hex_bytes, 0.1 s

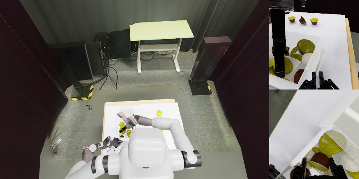R -136 1342 449, -42 91 -2, 70 34 63, 52. L -141 1330 345, 89 34 30, 32 0 -95, 7. Camera 1405, -1 82 57, 100 2 0

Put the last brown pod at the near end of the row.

8047F97AB7F67F87FF5A6800800800800800800FFF
